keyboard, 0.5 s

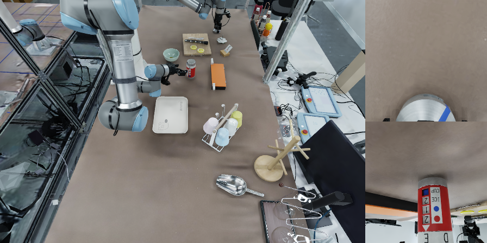R 4 873 1088, 65 42 63, -69 0 72, 87. L 339 985 1806, 0 100 0, 19 0 -98, 87. Camera 1000, 0 81 58, 100 0 0

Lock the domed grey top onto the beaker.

L> d1 r1 x55
